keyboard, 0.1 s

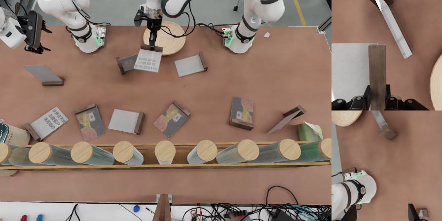R -517 636 567, 15 91 38, -14 40 -90, 75. L -75 836 704, -11 95 -28, 12 29 95, 24. Camera 1046, 0 94 35, 100 0 0

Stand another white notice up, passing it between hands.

R> d8 r2 s2 L> a5 r4 s1 k1 x24
